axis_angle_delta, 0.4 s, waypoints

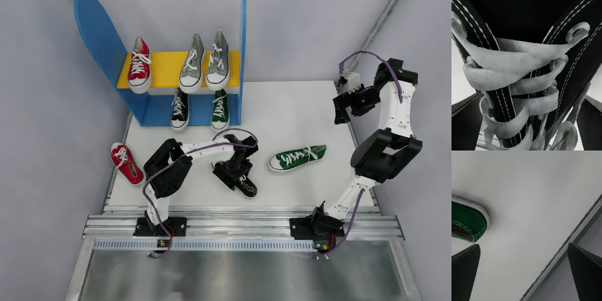R 398 -433 187, 39 23 -89, 50 -86 -1, 85. L 187 -6 21, -1 3 -100, 74 -67 -3, 84. Camera -110 24 859, 47 3 -88, 0 -100 -3

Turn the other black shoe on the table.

right position: 0.0 0.0 0.0; rotation: -0.01 0.47 0.88 0.1; gripper: 8.6
left position: 0.1 1.3 7.8; rotation: 0.46 -0.23 -0.86 9.0; gripper: 8.6
